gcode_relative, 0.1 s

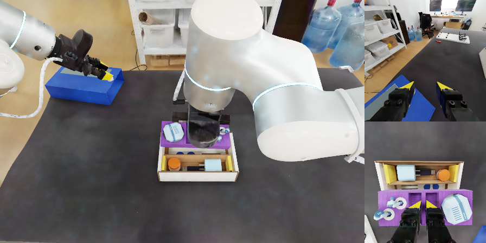R 574 -4 98, 22 6 -97, 2 100 7, 8. L 821 288 120, 32 -60 -73, -89 -45 -2, 45. Camera 173 35 595, 67 0 -75, -1 -100 -1

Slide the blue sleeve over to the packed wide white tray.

T1 G91 G1 X0.0 Y0.0 Z0.0 A0.0 B0.0 C0.0 S0.0
T2 G91 G1 X4.7 Y3.5 Z-1.2 A-0.8 B-0.3 C0.5 S45.3
